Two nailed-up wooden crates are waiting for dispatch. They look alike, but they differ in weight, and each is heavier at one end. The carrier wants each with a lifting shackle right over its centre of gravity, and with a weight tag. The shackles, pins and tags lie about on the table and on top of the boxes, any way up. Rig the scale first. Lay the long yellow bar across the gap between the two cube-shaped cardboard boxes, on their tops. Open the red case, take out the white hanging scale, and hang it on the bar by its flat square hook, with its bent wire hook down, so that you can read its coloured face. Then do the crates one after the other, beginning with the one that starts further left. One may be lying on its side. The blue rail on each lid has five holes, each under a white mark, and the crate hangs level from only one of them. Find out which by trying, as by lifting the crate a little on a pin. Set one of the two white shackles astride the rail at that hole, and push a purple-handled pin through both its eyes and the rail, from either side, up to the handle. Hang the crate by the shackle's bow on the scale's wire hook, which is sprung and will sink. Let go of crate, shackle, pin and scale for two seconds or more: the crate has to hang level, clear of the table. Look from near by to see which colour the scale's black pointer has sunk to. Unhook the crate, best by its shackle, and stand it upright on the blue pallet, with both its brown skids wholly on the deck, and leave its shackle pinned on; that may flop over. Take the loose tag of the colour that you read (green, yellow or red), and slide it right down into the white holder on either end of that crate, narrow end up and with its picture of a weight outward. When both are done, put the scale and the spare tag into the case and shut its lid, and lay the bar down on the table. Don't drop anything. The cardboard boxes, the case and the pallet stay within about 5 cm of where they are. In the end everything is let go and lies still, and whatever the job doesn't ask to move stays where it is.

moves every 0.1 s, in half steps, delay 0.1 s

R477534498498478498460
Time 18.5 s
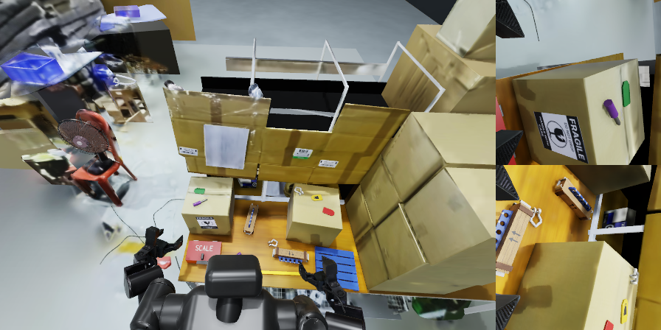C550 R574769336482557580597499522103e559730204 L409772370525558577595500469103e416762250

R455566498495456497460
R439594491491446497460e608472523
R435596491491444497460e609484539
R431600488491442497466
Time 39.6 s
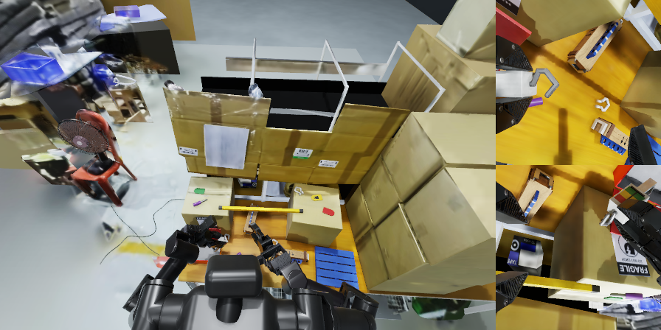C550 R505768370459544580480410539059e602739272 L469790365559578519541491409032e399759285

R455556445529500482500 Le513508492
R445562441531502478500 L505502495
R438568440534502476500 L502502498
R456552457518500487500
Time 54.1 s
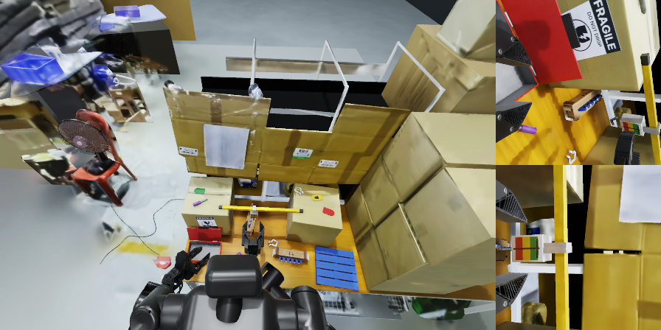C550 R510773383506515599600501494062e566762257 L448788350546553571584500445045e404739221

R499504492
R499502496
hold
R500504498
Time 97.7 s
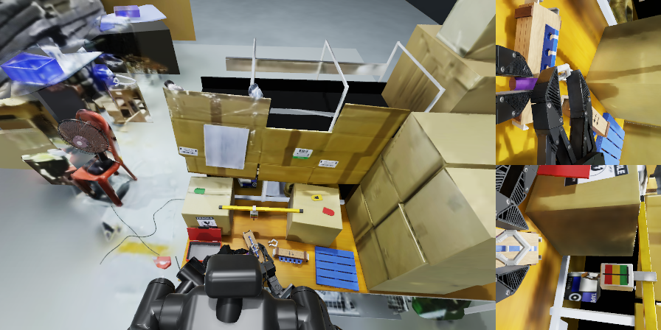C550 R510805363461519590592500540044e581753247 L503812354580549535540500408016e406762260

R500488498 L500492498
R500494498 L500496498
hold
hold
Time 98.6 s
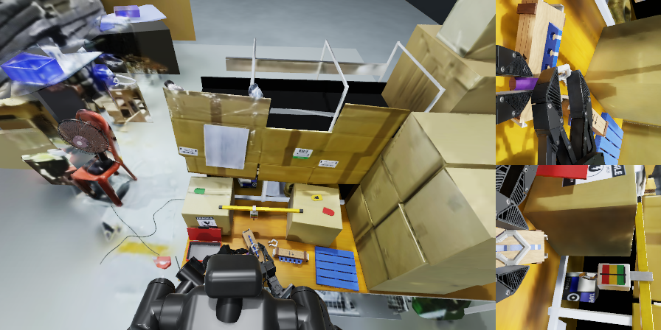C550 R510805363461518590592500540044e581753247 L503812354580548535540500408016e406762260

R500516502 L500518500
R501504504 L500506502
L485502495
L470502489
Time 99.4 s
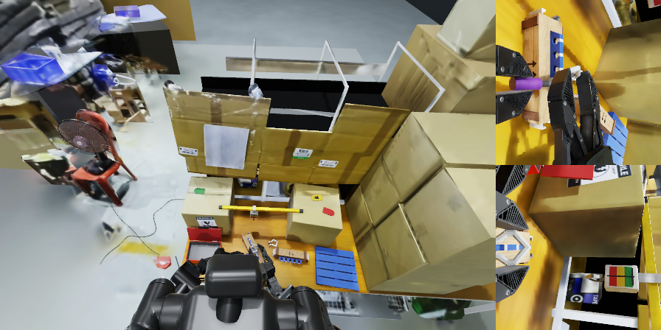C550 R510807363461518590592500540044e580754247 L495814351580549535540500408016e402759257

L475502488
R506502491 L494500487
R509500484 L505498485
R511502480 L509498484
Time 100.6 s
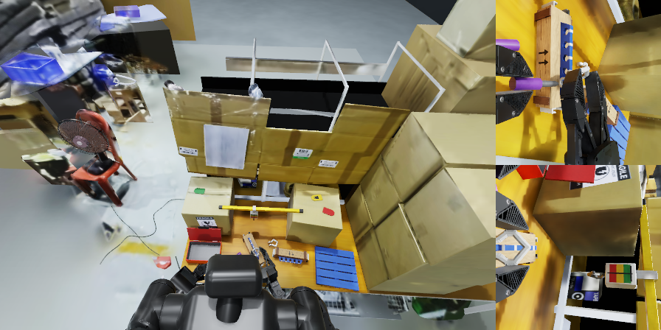C550 R512807358461518590592500540044e582752245 L494814344580549535540499408016e399756251

R501500496
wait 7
R500502500 L502500502
R500502502498502498490 L505500503
L507500505
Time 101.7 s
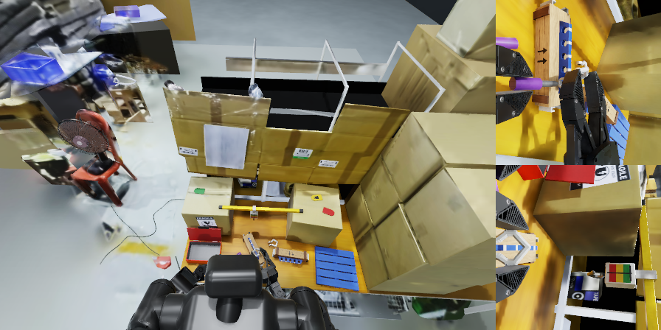C550 R512807358461519590592499540044e583751244 L494814344580549535540500408017e399756251

L507500507
L507500505
L507500505
L509500506
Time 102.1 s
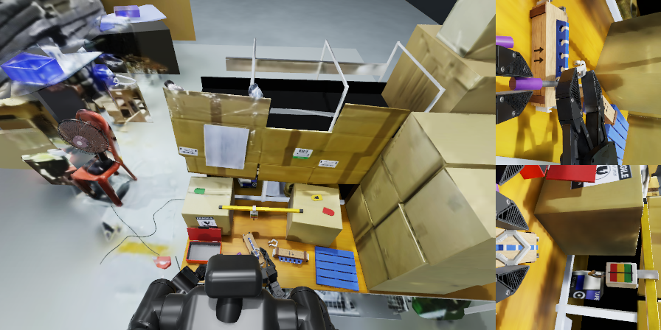C550 R512807358462520590592499539044e583751244 L496814344580549535540500408017e400757252

L507500507
L507500507
L507502505
L509502506
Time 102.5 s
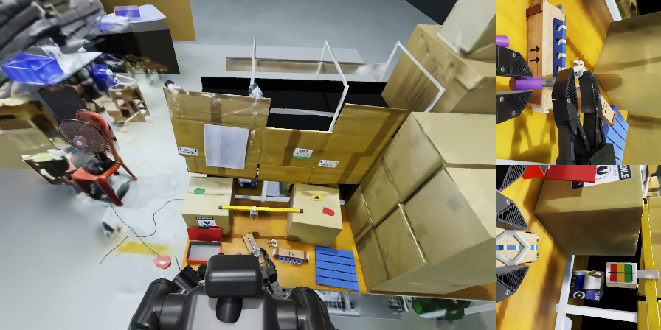C550 R512807358462520590592499539044e583751244 L498814345580549535540500408017e401758252

L507502505
L509500503
L509500504
L511500504
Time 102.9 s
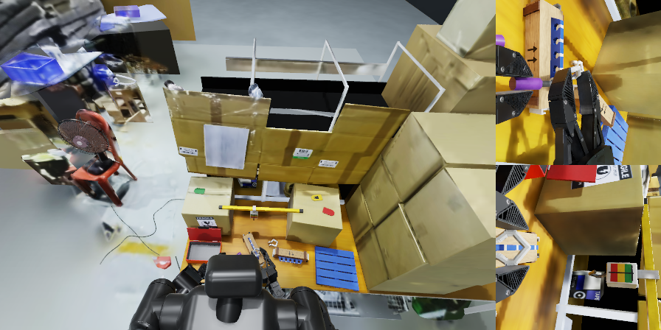C550 R512807358462520590592499539044e583751244 L499814346580549535540500408017e403759253

L509500503
L509500504
L511500504
L513500504
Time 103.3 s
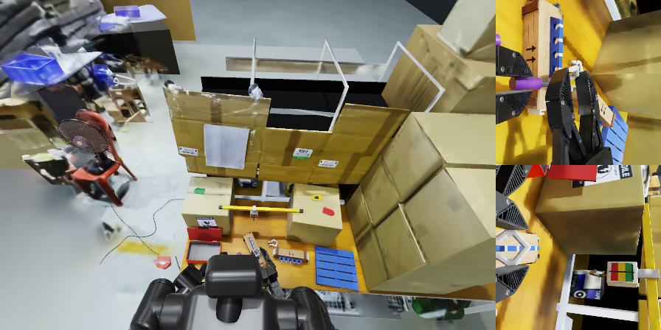C550 R513807358462520590592499539044e583751244 L500814347580549535540500408017e404759254

L509498503
L509498503
L511500504
L513498506
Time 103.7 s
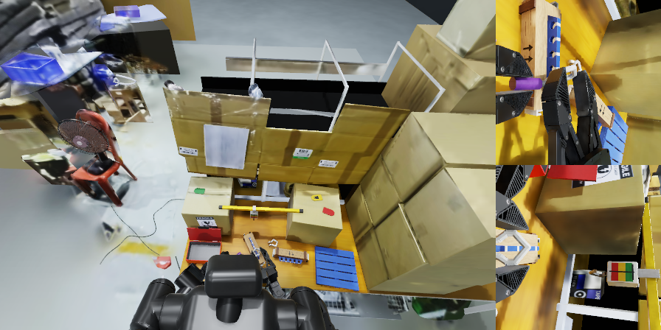C550 R513807358462520590592499539044e583751244 L502814347580549535540500408017e405760255

L509498504
L509500503
L511500504
L513500506
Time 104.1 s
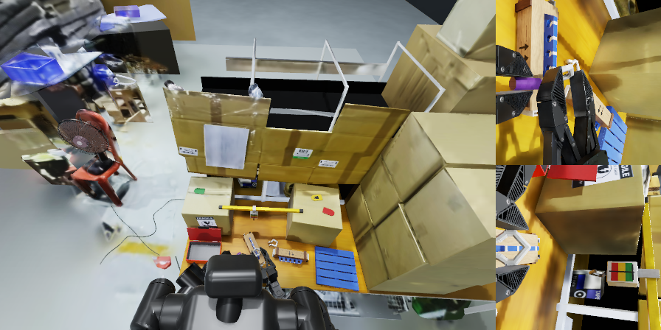C550 R513807358462520590592499539044e583751244 L504814348580549535540500408017e406761256

L509500503
R498496500 L504496501
R498492500 L500492500
R500488500 L500488500
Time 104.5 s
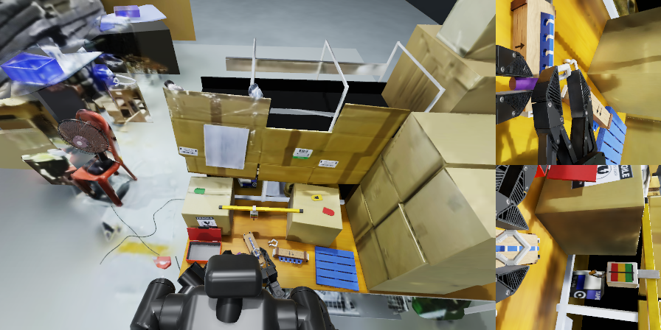C550 R512807358462520590592499539044e583751244 L505814349580549535540500408017e407761256

R500488500 L500488500
R500490500 L500490498
R500488500 L500490498
R500488500 L500488498
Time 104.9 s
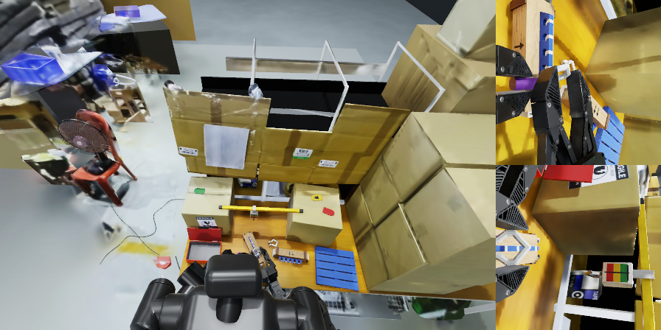C550 R512805358462520590592499539044e584750244 L505812349580549535540500408017e407761256

R500488500 L500490498
R502494500 L500494498
hold
hold
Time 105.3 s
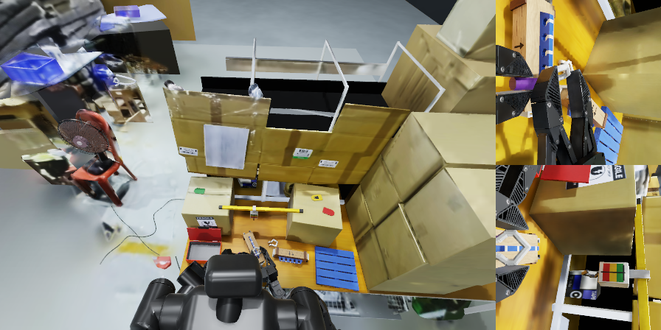C550 R512803358462520590592499539044e585750244 L505810349580549535540500408017e406761256

hold
L500500498500502500514
L500500498500502500511
L500500500500500500510
hold
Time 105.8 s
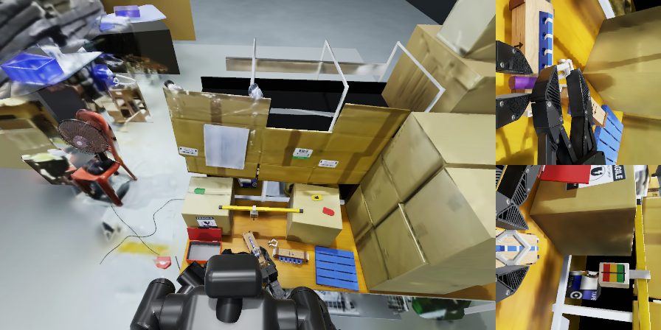C550 R512803358462520590592499539044e585750243 L505810348580549535540500408025e406761256

hold
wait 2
L476498490
L449494479
L430488482500490502500
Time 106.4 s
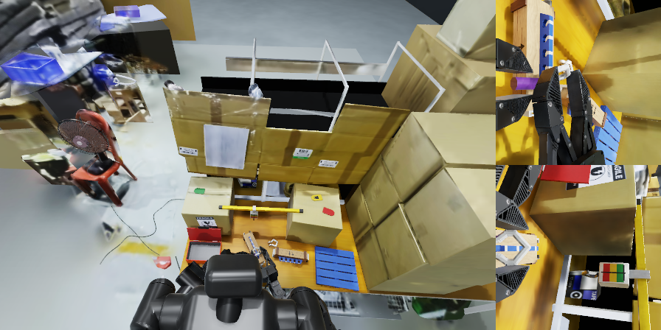C550 R512803358462520590592499539044e585750243 L503809348580548535540500408027e405760254

L427482491498482502500
L432480494496480503500
R487490519504508501490 L430480496496478503500
R474482537506514501490 L429476499498478502500
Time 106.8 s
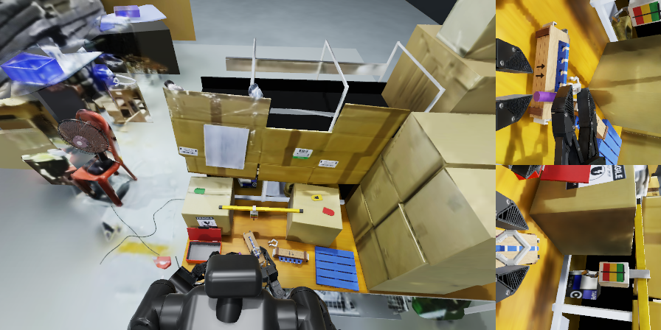C550 R512803358463519591592499538044e584750244 L489805347575549544551500414027e399754245

R464480547507516503490 L431478498498480502500
R467482553507520503490 L431478498496480503500
R470486556508524501490 L429476499496478503500
R470488556508522501490 L429474501498478500500e513472449
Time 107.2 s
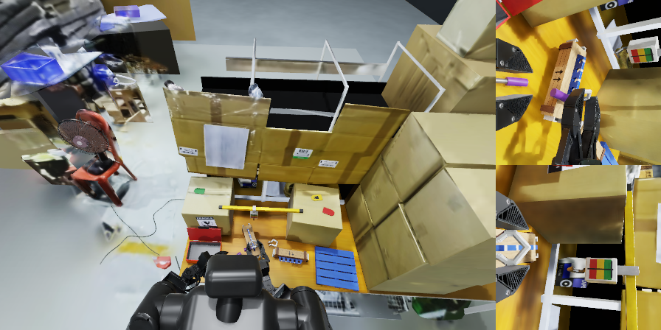C550 R508799368476514596597498525044e574757246 L475799348567551554563500422027e398748236

R481482554509522503490 L431476500498478500500e517472450
R491478552509522503490 L431476500498478500500
R494478548509520503490 L435476500498480502500
R494486532506512501490 L457488498498488502500
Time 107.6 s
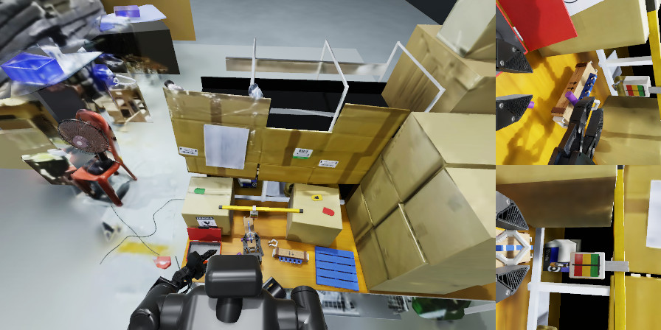C550 R505795378491508599600498509044e562762251 L462793349558551564574500433027e400743228

R504482522506510501490 L465490498498490500500
R513480518504510499490e504504522 L465488500498488500500
R513480516504510499490e511502525 L466488502498488502500
R506482513506506499490 L474490501498490500500
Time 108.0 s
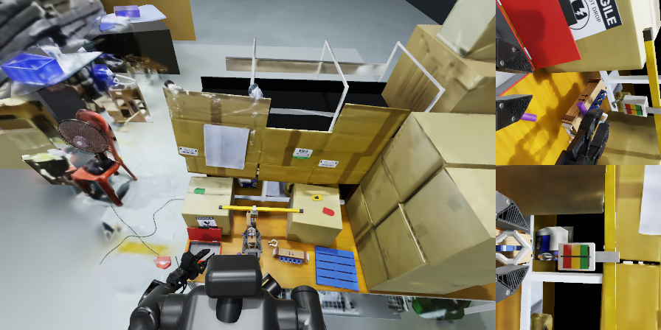C550 R508792382500505600600499500044e558764254 L454791349552552568579500439027e402740224

R502486510 L478492500500492500500
R503492508502504500490 L482496499e487488496
R503492508 L486496501500496500500e482488499
R503492508502504500490e512500522 L488496500
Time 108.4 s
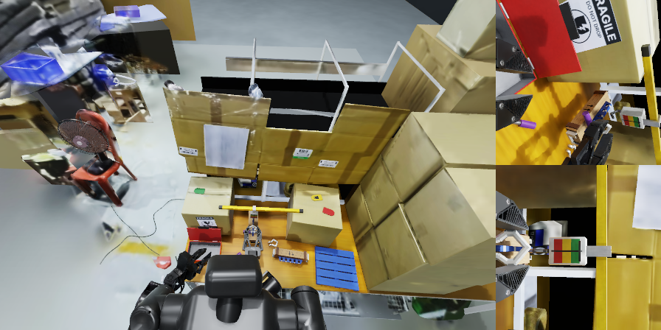C550 R509790384503502600600499497044e559764257 L450789349549552570582500443027e402739222

R503492508e516500523 L489496498498498500500
R497490509504500499490 L489498498498496500500
R499492504 L490496500
R498498502 L492498499
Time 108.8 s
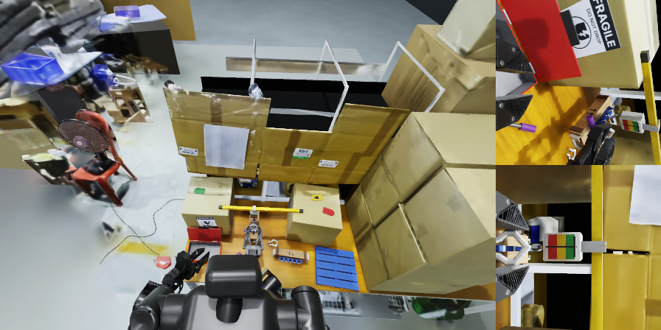C550 R510788385506501600600499494044e560764259 L448788350547552571583500445027e401738222

L496500499
Re506500511 Le488494502
Re506500511 Le488494502
R496498503
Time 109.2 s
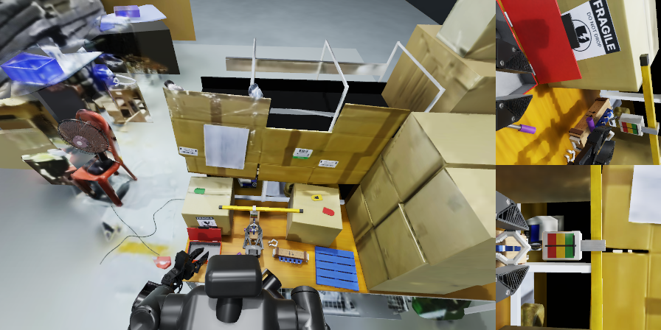C550 R511788385506501600600499494044e561764260 L448788350547552571584499445027e401737221

hold
hold
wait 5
R499504508488502500490
R499506518476502502490
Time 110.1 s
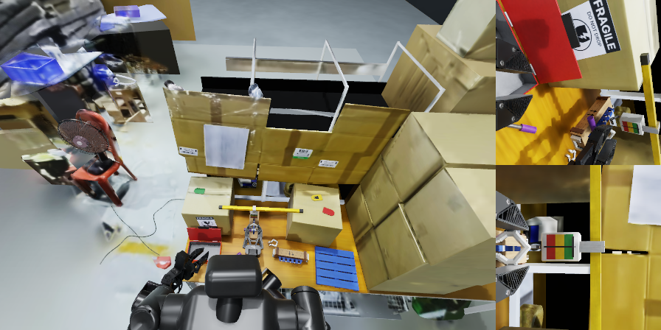C550 R510788386506503600600499494044e561764261 L448788349547553571583500445027e400737222

R500494524482502503490
R505492526490500502490
R503496528
R503492530502500502490
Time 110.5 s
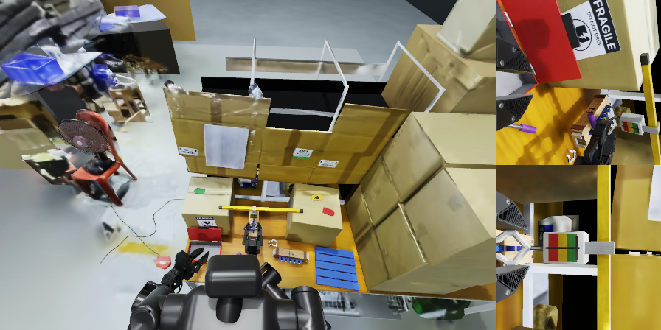C550 R510789390506514599600499494043e562764262 L448788349547553571583500445027e400737222

R503498528508502501490e500502533
R503502528512502500490e499502537
R500510522512500498490
R501514516510500498490
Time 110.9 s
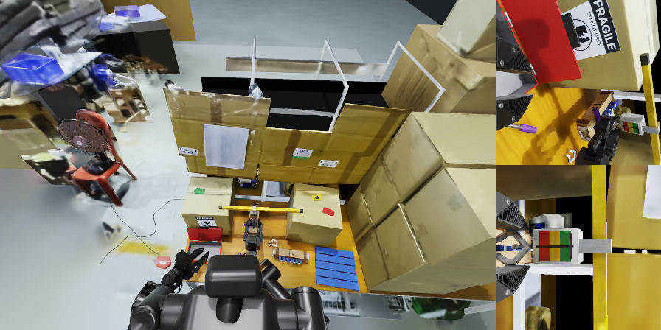C550 R511789395507508599600499493043e561764267 L448788349547553571583500445027e400737222

R498518511
R499518508
R499514504e505498517
R498512502494500501490e515496514
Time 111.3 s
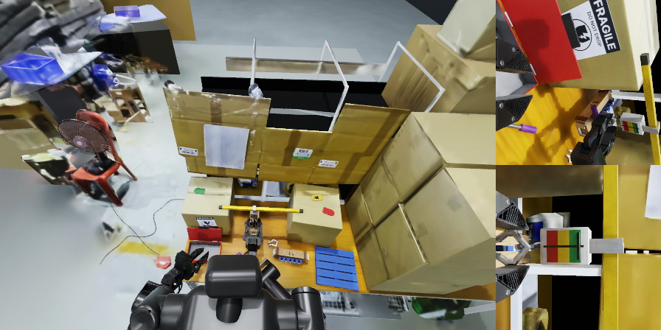C550 R511792397507505600600499493043e559765270 L448788349547553571583500445027e400737222

R498512502490498500490
R500508500488500500490
R500510498488500500490
R502510498490500502490
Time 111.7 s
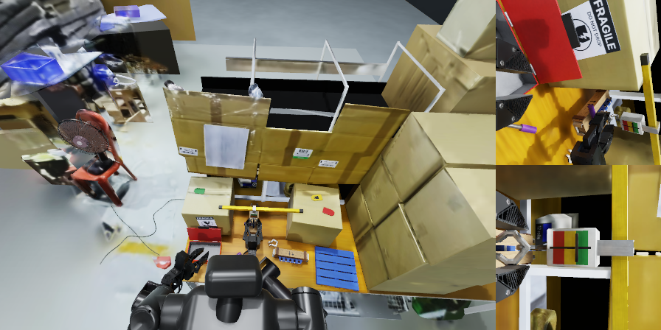C550 R510794398506512599600499494043e561764272 L448788349547553571583500445027e400737222

R504508497494500501490
R504506497
R502504498
R502506498
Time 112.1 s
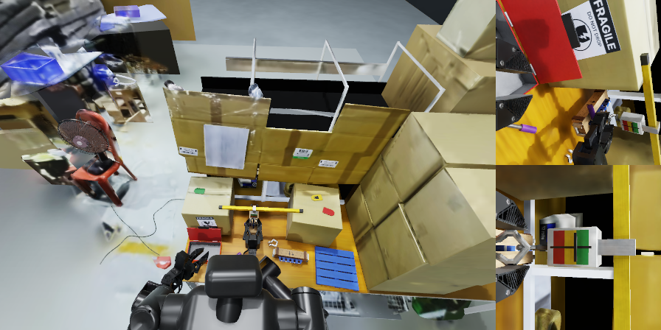C550 R511795398506515599600499494043e562764272 L448788349547553571583500445027e400737222

R502506498
R502506498
R502506498
R502506498
R502504498
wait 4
R502500500500500500529
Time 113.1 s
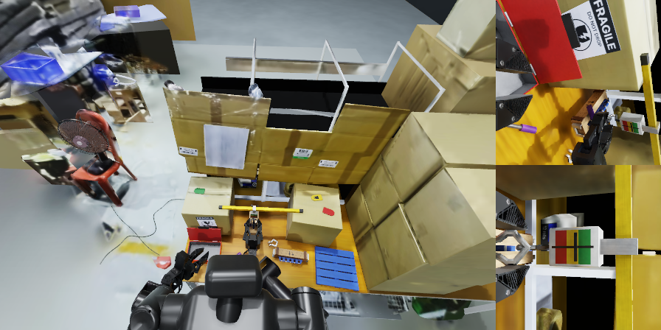C550 R511795397506516599600499494043e562764271 L448788349547553571583500445027e400737222

R500500500500500500529
R500500500500502500526
R500502500500500500512
hold
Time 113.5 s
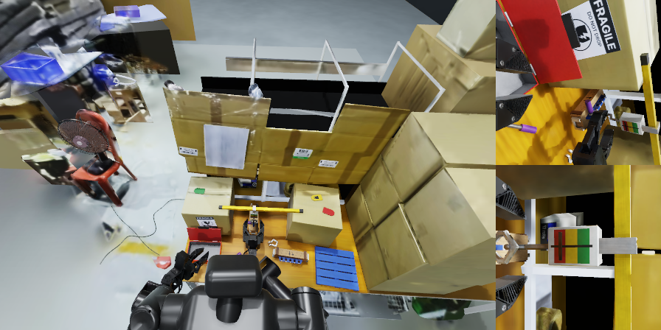C550 R511795397506515599600499494069e562764271 L448788349547553571583500445027e400737222

hold
R502504500
R502504500
hold
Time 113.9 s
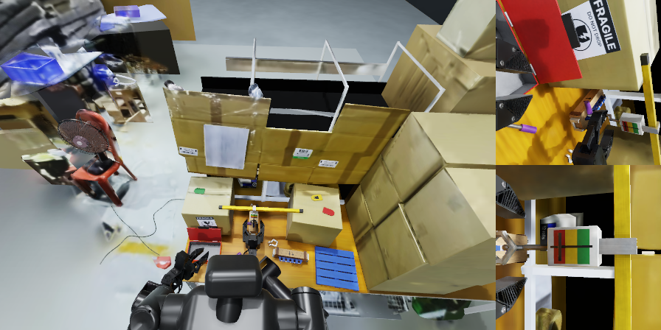C550 R511795397506515599600499494071e562764271 L448788349547553571583500445027e400737222

hold
R498500486488500500500
R497498474478500502500
R497488472480500502500
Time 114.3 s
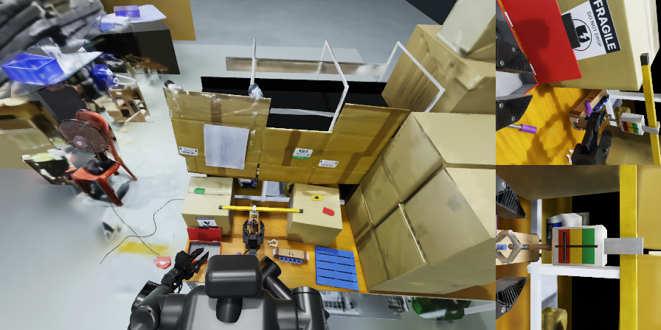C550 R511796396506522597600499494071e563764271 L448788349547553571583500445027e400737222

R499490482488500502500
R498494486490500502500
R499498484490500500500
R499494486490500500500
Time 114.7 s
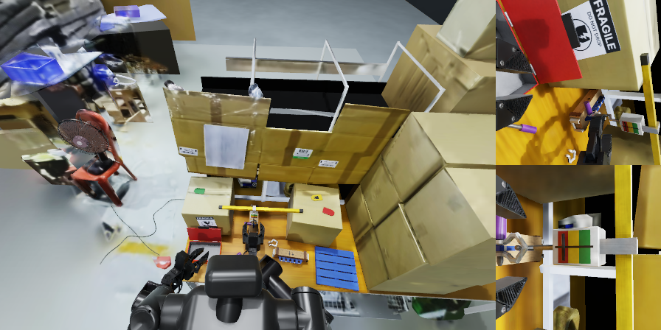C550 R510795392506531595600500494071e566763269 L448788349547553571583500445027e400737222

R500496488490500502500
R500496488492500501500
R500496488492500499500
R500498488492500499500
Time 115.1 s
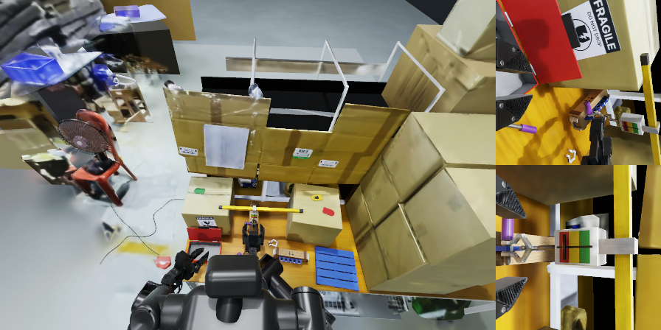C550 R510795390505538592600500494071e567763268 L448788349547553571583500445027e400737222

R501496494
R501498496
hold
hold
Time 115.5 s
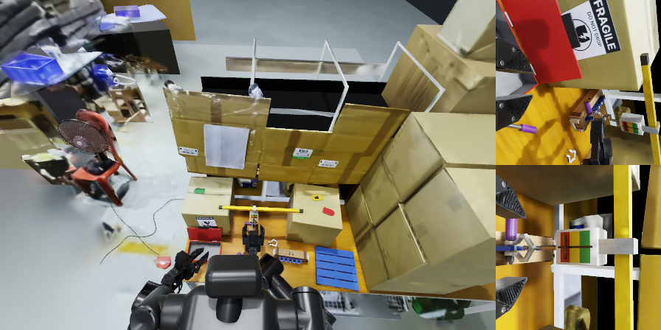C550 R510794389505540591600500495071e567763268 L448788349547553571583500445027e400737222

hold
hold
hold
hold
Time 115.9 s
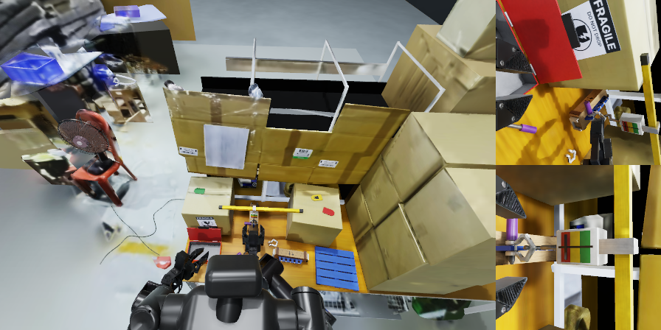C550 R510794388505540591600500494071e567763268 L448788349547553571583500445027e400737222

hold
hold
hold
hold
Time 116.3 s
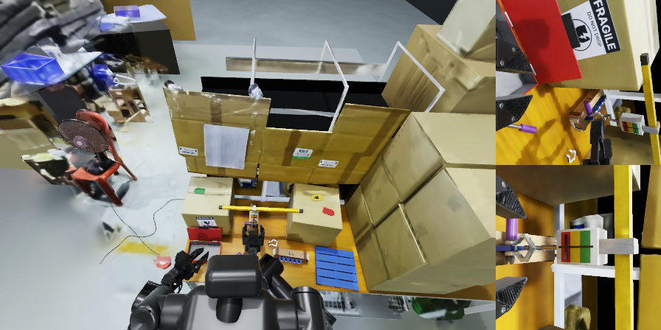C550 R510794388505540591600500494071e567763268 L448788349547553571583500445027e400737222

hold
hold
hold
hold
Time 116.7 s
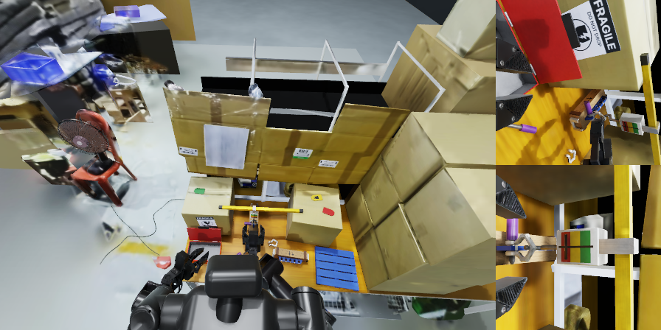C550 R510794388505540591600499494071e567763268 L448788349547553571583500445027e400737222

hold
hold
hold
hold
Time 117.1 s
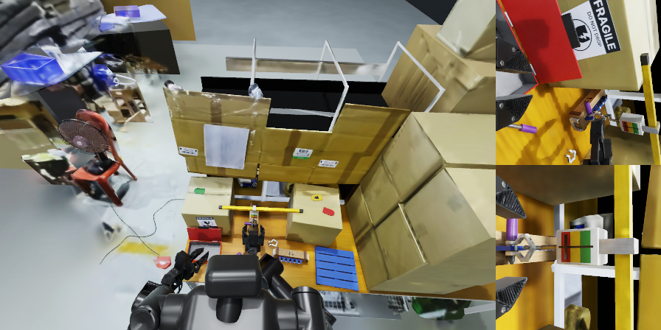C550 R510794388505540591600499494071e567763268 L448788349547553571583500445027e400737222

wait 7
R501514516
R502530532498502500500
R503530540
R503522540
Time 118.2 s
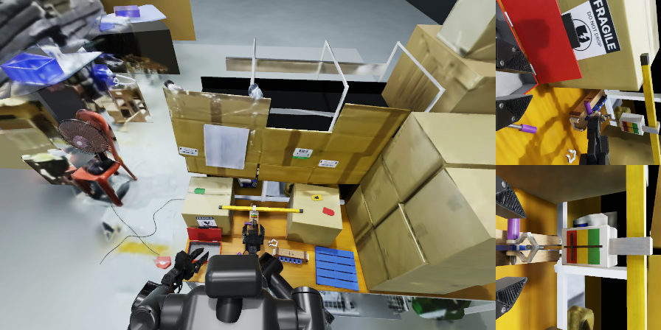C550 R510799391506541591600499494071e566763270 L448788349547553571583500445027e400737222

R502516536
R502510534
R500502524
R500498512
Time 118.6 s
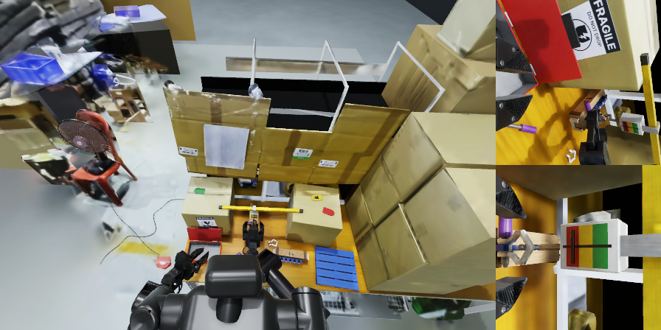C550 R511802397506542591600499494071e563764274 L448788349547553571583500445027e400737222

R499496504500500502460
R499496504500500502460
R499496504502500502460
R498498502502500500460
